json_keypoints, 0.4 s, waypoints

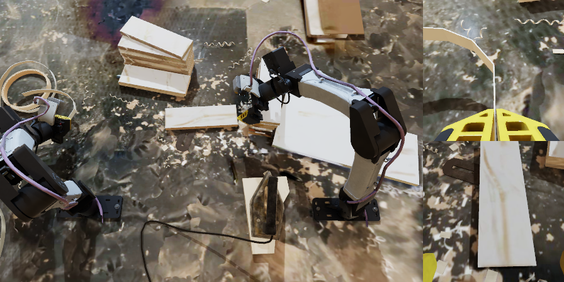R 313 -70 109, -5 76 -65, 100 6 -1, 94. L 264 493 81, 71 -26 -66, -34 -94 1, 1. Camera -179 6 962, 39 1 -92, 1 -100 -1
{"right": {"points": [319.7, -161.1, 187.0, 256.3, -73.7, 109.4, 370.4, -66.9, 108.2]}, "left": {"points": [179.1, 525.0, 160.2, 260.3, 483.4, 81.4, 267.4, 503.3, 81.2]}}

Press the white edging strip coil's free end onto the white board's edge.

{"right": {"points": [319.9, -160.9, 187.3, 256.6, -73.6, 109.6, 370.7, -66.8, 108.4]}, "left": {"points": [175.2, 480.8, 164.9, 223.5, 398.3, 91.7, 239.4, 410.4, 91.3]}}
